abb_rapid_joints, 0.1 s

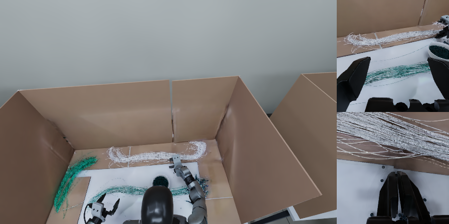R joints -64 -19 30 36 56 49 -21, 405 -83 13, 61 9 -79, 17 -98 2, 2. L joints 11 19 78 -40 -23 49 -82, 156 288 179, 91 -33 -26, -33 -94 4, 82. Camera -67 -36 1089, 68 0 -73, -2 -100 -2
T_ROB_R: MoveAbsJ [-63.7,-18.9,29.8,35.9,55.7,48.6,-21.1], vmax, fine, tool0;
T_ROB_R: g_MoveTo 2.2;
T_ROB_L: MoveAbsJ [11.3,18.6,77.7,-39.8,-23.0,49.2,-81.8], vmax, fine, tool0;
T_ROB_L: g_MoveTo 81.8;

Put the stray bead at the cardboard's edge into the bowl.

T_ROB_R: MoveAbsJ [-64.4,-21.1,26.0,28.9,60.6,55.3,-26.7], vmax, fine, tool0;
T_ROB_R: g_MoveTo 0.0;
